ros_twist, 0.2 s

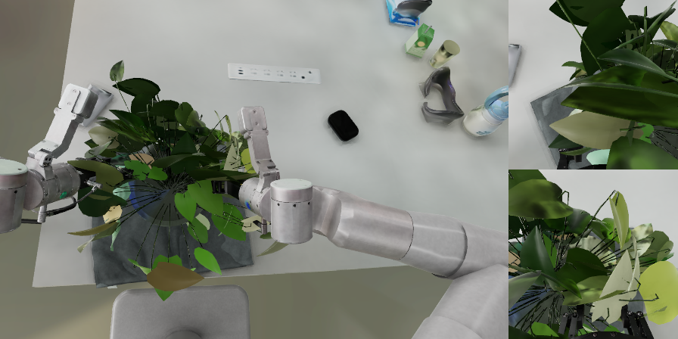R 392 -82 188, 50 28 -82, 20 -96 -20, 43. L 416 132 188, 48 -39 -79, -39 -90 20, 43. Camera 147 -1 860, 36 -20 -91, -7 -98 19

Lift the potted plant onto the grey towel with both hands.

right_twist: {linear: {x: 0.021, y: -0.094, z: 0.035}, angular: {x: 0.00, y: 0.00, z: 0.00}}
right_gripper: {position: 0.044}
left_twist: {linear: {x: 0.035, y: 0.085, z: 0.030}, angular: {x: 0.00, y: 0.00, z: 0.00}}
left_gripper: {position: 0.044}
